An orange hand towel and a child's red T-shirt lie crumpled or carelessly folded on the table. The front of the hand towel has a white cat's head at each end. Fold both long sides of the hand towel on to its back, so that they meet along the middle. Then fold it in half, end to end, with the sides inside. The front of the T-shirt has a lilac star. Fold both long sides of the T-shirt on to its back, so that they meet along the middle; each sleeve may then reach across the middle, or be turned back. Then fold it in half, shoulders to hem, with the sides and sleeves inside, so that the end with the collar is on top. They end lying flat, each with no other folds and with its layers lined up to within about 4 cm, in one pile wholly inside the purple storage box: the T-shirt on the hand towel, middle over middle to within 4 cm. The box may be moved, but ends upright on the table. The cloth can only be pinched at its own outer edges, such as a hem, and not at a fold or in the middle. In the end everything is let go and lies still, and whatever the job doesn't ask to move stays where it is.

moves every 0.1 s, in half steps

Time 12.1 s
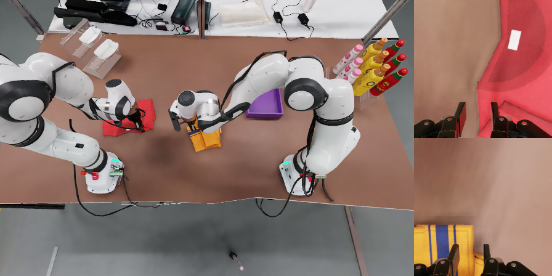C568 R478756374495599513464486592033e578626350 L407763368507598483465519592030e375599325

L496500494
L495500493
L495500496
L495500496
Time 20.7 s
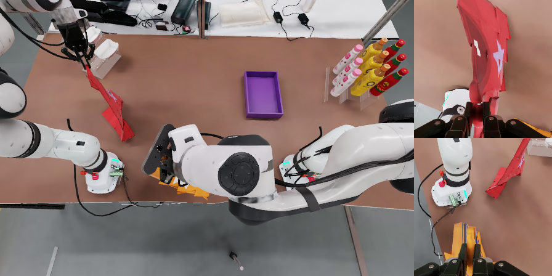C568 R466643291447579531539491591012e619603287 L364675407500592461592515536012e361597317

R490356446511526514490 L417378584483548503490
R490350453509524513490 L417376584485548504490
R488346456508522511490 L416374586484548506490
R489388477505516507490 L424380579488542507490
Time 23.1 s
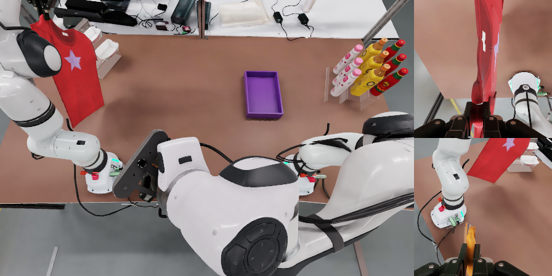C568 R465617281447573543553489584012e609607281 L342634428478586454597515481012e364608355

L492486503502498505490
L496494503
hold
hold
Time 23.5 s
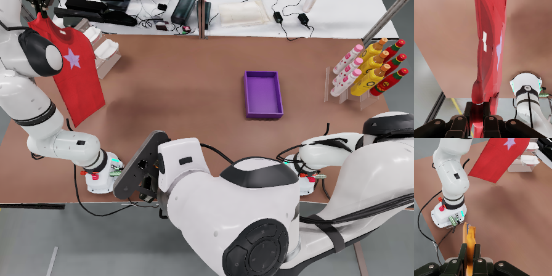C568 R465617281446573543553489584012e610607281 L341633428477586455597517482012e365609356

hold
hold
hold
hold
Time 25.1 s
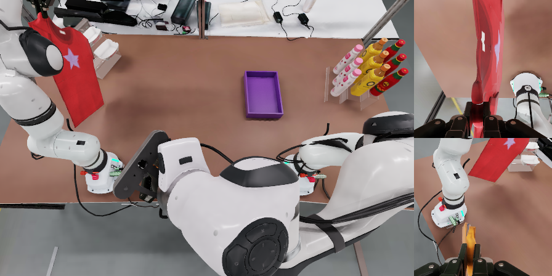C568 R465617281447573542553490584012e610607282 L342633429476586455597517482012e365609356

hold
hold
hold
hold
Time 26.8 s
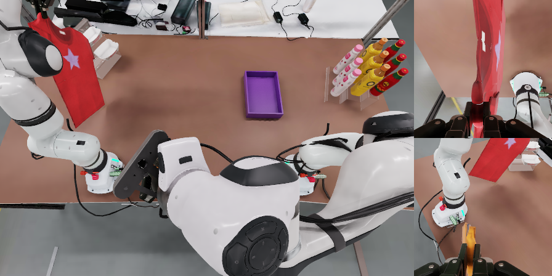C568 R465617281447573542552490585012e610607282 L342633428477586454597517482012e365608356

hold
hold
hold
hold
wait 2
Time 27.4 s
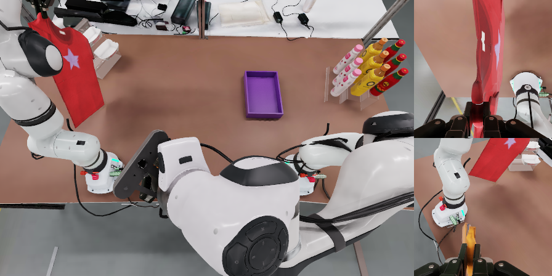C568 R465617281447573542552490585012e610607282 L342633428476586454597517482012e365608356

hold
hold
hold
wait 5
R509500522
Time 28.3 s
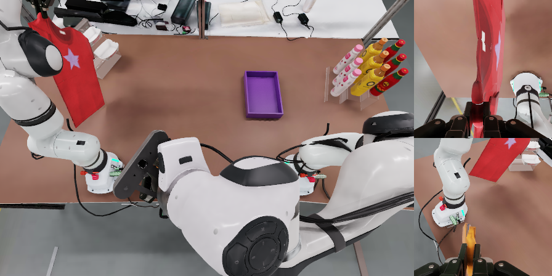C568 R465617281447573542552490585012e610607282 L342633428476586455597517482012e365608356

R521500544
R529498563
R531498573
R532502580
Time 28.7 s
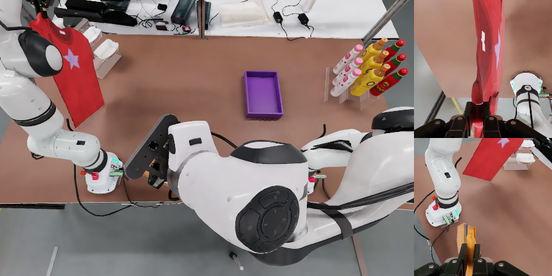C568 R469616290448574542553489584012e615605284 L342633428476586455597517482012e365608356

R532506585500496500490
R536506586
R531502568
R538498569505500504490
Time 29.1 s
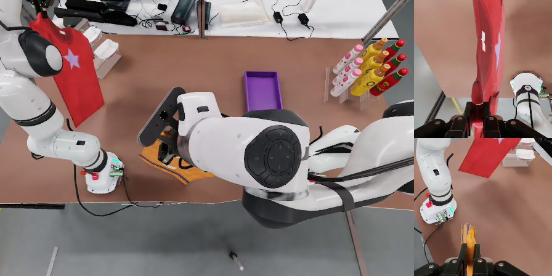C568 R473618300448576539551491586012e620603287 L342633428476586455597517482012e365608356

R545494573506500505490
R555492584508502506490
R550492571508504506490
R552492572508504506490
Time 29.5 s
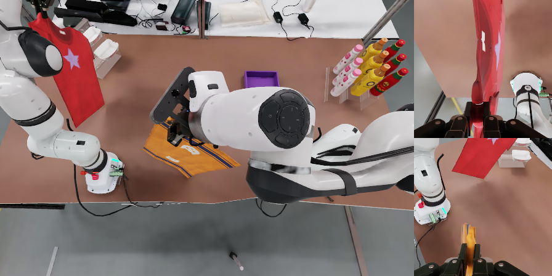C568 R477618311448576538550491586012e625603287 L342633428476586455597517482012e365608356

R553496574506502505490
R557496583506502505490
R550496571506502505490
R550496571505502504490
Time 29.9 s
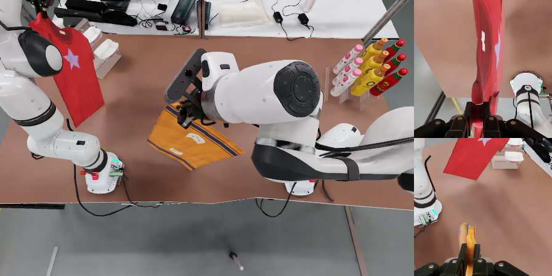C568 R482617322447575539550490586012e630604286 L342633428476586455597517482012e365608356

R552498572505500504490
R555498580505500504490
R548498566505500504490
R550500566
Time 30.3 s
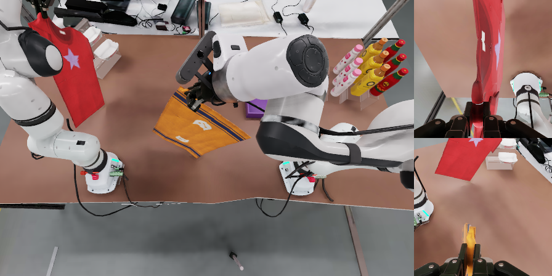C568 R487617334447575539550490586012e634604285 L342633428476586455597517482012e365608356

R552500567
R555500575
R548498561
R547498563
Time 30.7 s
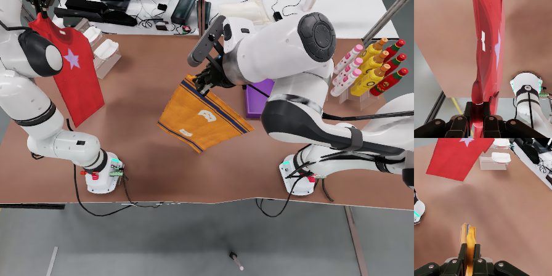C568 R493617346447575540550490586012e636604286 L342633428476586455597517482012e365608356

R549500564503498504490
R554500573
R545500558
R546500560
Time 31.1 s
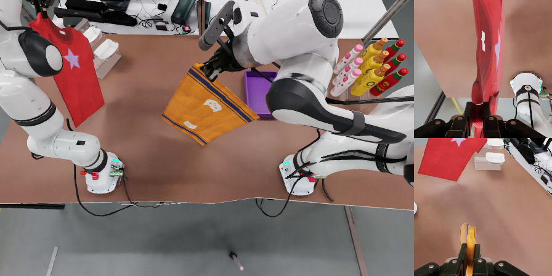C568 R499617357447575540550490586012e638604287 L342633428476586455597517482012e365608356

R545500562
R550500571
R542500556
R544500557503498504490
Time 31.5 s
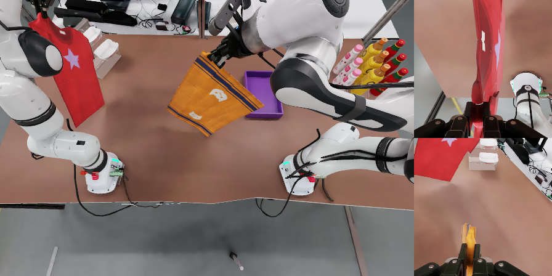C568 R504617367447575540550490586012e639604288 L342633428476586455597517482012e365608356

R545500559
R546500569
R540500555500496504490
R538500559
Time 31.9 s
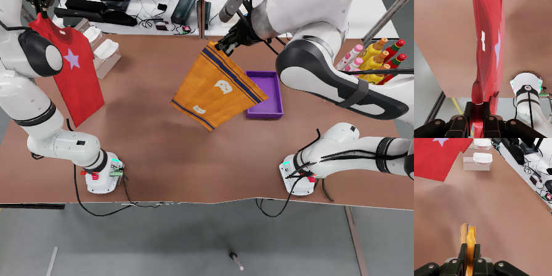C568 R510617378447575540549489586012e640604290 L342633428476586455597517482012e365608356

R537502562
R538502572
R528502558
R524504561
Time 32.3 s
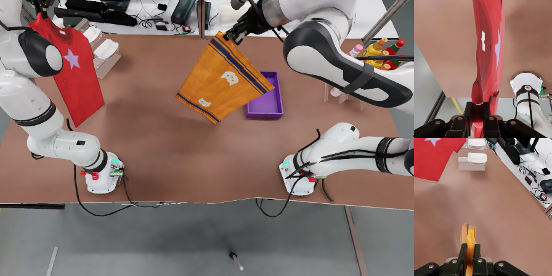C568 R517617388446574539549490587012e641604291 L342633428476586455597517482012e365608356

R523504567
R527502577501496503490
R519502567
R520498570
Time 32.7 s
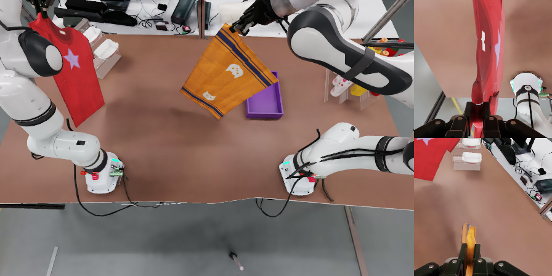C568 R523618399445574539548490587012e641603294 L342633428476586455597517482012e365608356

R518496573
R521492581
R513490569
R515492574
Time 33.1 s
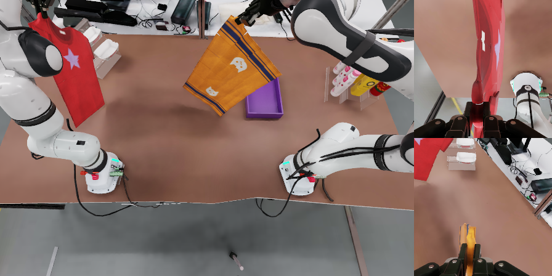C568 R528618408445574539548490587012e640602297 L342633428476586455597517482012e365608356

R515492579502496501490
R520492583
R516492572
R512492566
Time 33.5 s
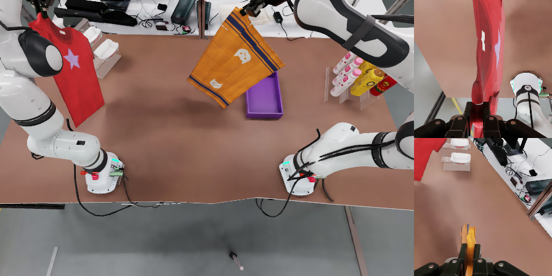C568 R533618419445574539547489587012e638601301 L342633428476586455597517482012e365608356

R508492557
R505492549
R506492543
R503494535
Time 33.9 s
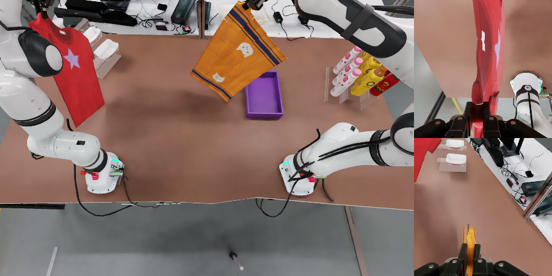C568 R535618426444573539547489587012e636600305 L342633428476586455597517482012e365608356

R501494530
R501494525
R500496522
R500496522
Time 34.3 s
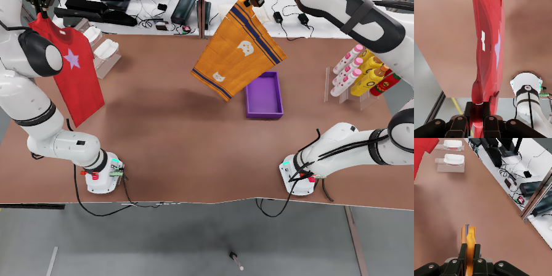C568 R537618430444573540547489587012e635600307 L342633428476586455597517482012e365608356

R500496522
R498496519
R496496513
R494496508
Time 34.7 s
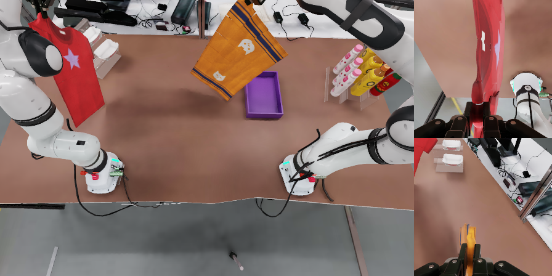C568 R538618432444573540547489587012e635600308 L342633428476586455597517482012e365608356

R493496505
R494496504
R494496504
R496498505
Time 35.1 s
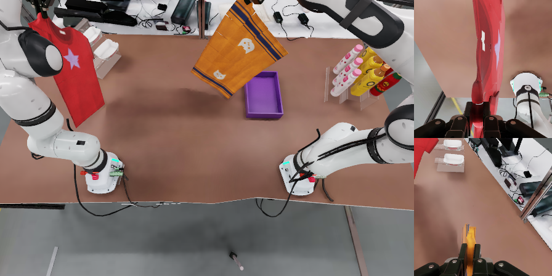C568 R537617433444573539547489588012e634600309 L342633428476586455597517482012e365608356

R498500504
hold
hold
hold
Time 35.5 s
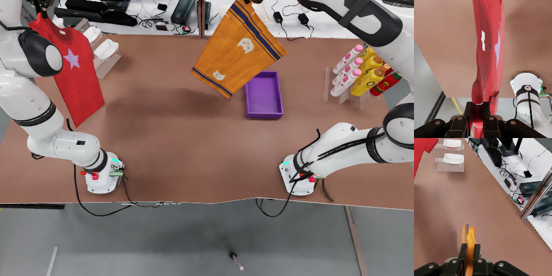C568 R537617433444574539547489588012e633600309 L342633428476586455597517482012e365608356

hold
hold
hold
hold
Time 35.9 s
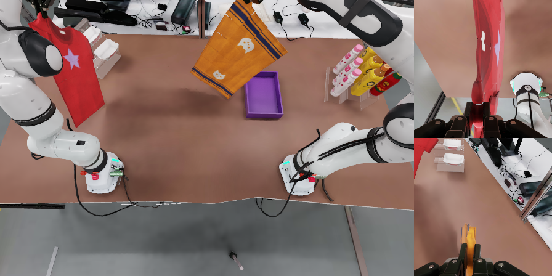C568 R537617433444574539547489588012e633600309 L342633428476586455597517482012e365608356

hold
hold
R490510471497498496490
R478518445497498492490
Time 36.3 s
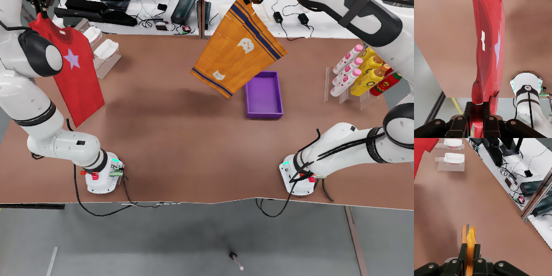C568 R536618432444574538546490588012e633600309 L342633428476586455597517482012e365608356

R469526421496498489490
R476522426498502490490
R484534423497506488490
R491546422498508486490
